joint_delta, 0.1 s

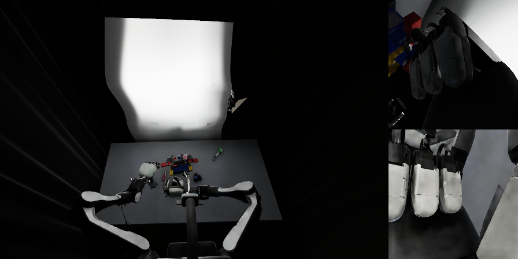R joints -46 -88 70 -47 39 -120, 402 105 93, 66 43 -62, 41 -89 -18, 36, tips 30 106 76, 33 44 81, 25 75 10, 40 75 -2, 55 74 -17. L joints 57 -52 52 147 53 -102, 435 203 96, 12 -71 -69, 96 -10 27, 90, tips 27 -134 72, 31 -16 78, 16 -73 11, 30 -72 -4, 44 -72 -18. Camera -43 -9 1192, 62 -3 -79, -2 -100 3

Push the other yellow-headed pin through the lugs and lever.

R500500500500501500502t500500500i500501500m500500500 L500500500500500500505t500500500i500500500r500500500
